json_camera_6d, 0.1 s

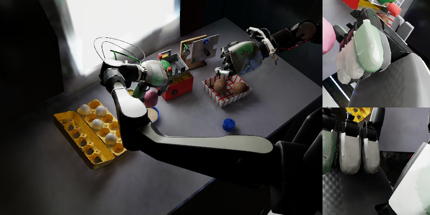R 226 -143 1040, -14 39 91, 88 -37 30, 65, tips 34 116 80, 39 25 87, 23 72 13, 39 70 2, 56 70 -11. L -40 -42 1133, 8 79 60, 87 -35 34, 52, tips 22 -112 78, 21 -33 82, 15 -74 14, 32 -74 2, 48 -75 -9. Camera 959, 0 -63 -78
{"right": {"position": [0.226, -0.143, 1.040], "rotation": [-0.453, -0.842, 0.294, 0.880, -0.370, 0.297], "gripper": 0.065, "thumb": [0.034, 0.116, 0.080], "index": [0.039, 0.025, 0.087], "middle": [0.023, 0.072, 0.013], "ring": [0.039, 0.070, 0.002], "little": [0.056, 0.070, -0.011]}, "left": {"position": [-0.040, -0.042, 1.133], "rotation": [-0.485, -0.498, 0.719, 0.871, -0.351, 0.344], "gripper": 0.052, "thumb": [0.022, -0.112, 0.078], "index": [0.021, -0.033, 0.082], "middle": [0.015, -0.074, 0.014], "ring": [0.032, -0.074, 0.002], "little": [0.048, -0.075, -0.009]}}

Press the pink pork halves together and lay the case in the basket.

{"right": {"position": [0.226, -0.143, 1.040], "rotation": [-0.453, -0.841, 0.294, 0.880, -0.370, 0.298], "gripper": 0.070, "thumb": [0.034, 0.115, 0.080], "index": [0.039, 0.026, 0.086], "middle": [0.023, 0.072, 0.013], "ring": [0.039, 0.070, 0.001], "little": [0.056, 0.070, -0.011]}, "left": {"position": [-0.014, -0.102, 1.110], "rotation": [-0.412, -0.614, 0.673, 0.911, -0.282, 0.301], "gripper": 0.004, "thumb": [0.022, -0.113, 0.078], "index": [0.021, -0.033, 0.082], "middle": [0.015, -0.074, 0.014], "ring": [0.032, -0.074, 0.002], "little": [0.048, -0.075, -0.009]}}
